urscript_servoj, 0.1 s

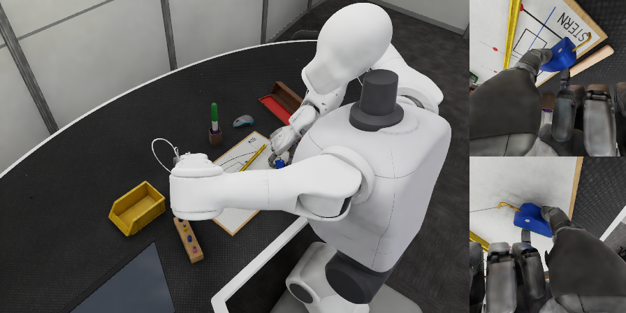R joints 111 -33 -63 108 -99 -18 -13, 333 -107 31, -1 -1 -100, -74 -67 1, 36, tips -54 -74 197, -51 -119 197, -28 -79 95, -8 -80 88, 11 -87 81. L joints 102 -47 -42 89 -88 -7 -16, 489 190 68, -1 -5 -100, 99 -15 0, 23, tips -47 83 189, -48 117 191, -26 85 90, -5 87 85, 13 92 75. Camera -201 729 1111, 47 -50 -73, -73 -68 0
servoj([1.9305, -0.5754, -1.1064, 1.8837, -1.7357, -0.3161, -0.2322]) # right
rq_move(160) # right
set_thumb([-0.054, -0.074, 0.197]) # right
set_index([-0.051, -0.119, 0.197]) # right
set_middle([-0.028, -0.079, 0.095]) # right
set_ring([-0.008, -0.080, 0.088]) # right
set_little([0.011, -0.087, 0.081]) # right
servoj([1.7749, -0.8139, -0.7295, 1.5456, -1.5409, -0.1174, -0.2784]) # left
rq_move(193) # left
set_thumb([-0.047, 0.083, 0.189]) # left
set_index([-0.048, 0.117, 0.191]) # left
set_middle([-0.026, 0.085, 0.090]) # left
set_ring([-0.005, 0.087, 0.085]) # left
set_little([0.013, 0.092, 0.075]) # left

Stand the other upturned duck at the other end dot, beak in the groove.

servoj([1.9476, -0.4940, -1.0462, 1.8123, -1.5633, -0.1227, -0.1109]) # right
rq_move(195) # right
servoj([1.8503, -0.8839, -0.7906, 1.6097, -1.7092, -0.1474, -0.0479]) # left
rq_move(228) # left
